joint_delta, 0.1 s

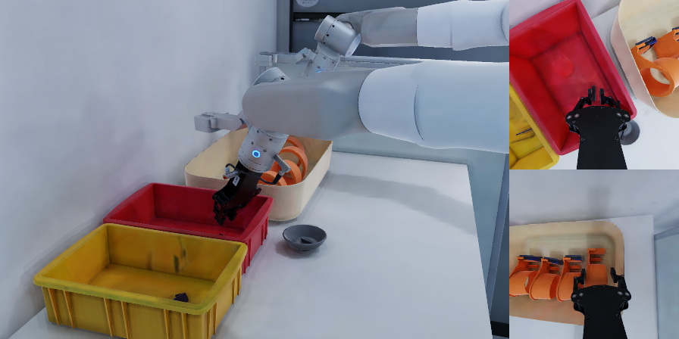R joints 77 30 -72 -27 70 56 12, 676 -366 88, 46 11 -88, 3 -99 -10, 61. L joints -76 4 82 -37 -83 51 10, 661 17 53, 45 -23 -86, -43 -90 2, 18. Camera 339 814 453, 30 -89 -35, -95 -32 0

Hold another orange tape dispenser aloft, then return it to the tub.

R501520513463512517479507 L487529518455494496497501
